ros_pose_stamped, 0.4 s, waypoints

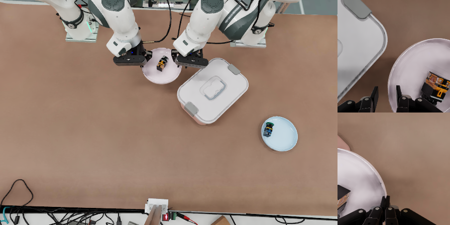R 364 -94 241, 0 12 -99, -2 -99 -12, 3. L 367 92 252, 0 -17 -99, -2 -99 17, 34. Camera 860 33 1052, -31 0 -95, -3 100 1
right_pose: {position: {x: 0.3636, y: -0.0942, z: 0.2413}, orientation: {x: -0.998, y: 0.009, z: 0.000, w: 0.061}}
right_gripper: {position: 0.0033}
left_pose: {position: {x: 0.3670, y: 0.0924, z: 0.2521}, orientation: {x: 0.997, y: -0.010, z: -0.001, w: 0.083}}
left_gripper: {position: 0.0340}

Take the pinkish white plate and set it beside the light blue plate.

right_pose: {position: {x: 0.3636, y: -0.0942, z: 0.2413}, orientation: {x: -0.998, y: 0.009, z: -0.001, w: 0.061}}
right_gripper: {position: 0.0001}
left_pose: {position: {x: 0.3664, y: 0.0892, z: 0.2386}, orientation: {x: 0.996, y: -0.010, z: -0.002, w: 0.083}}
left_gripper: {position: 0.0307}
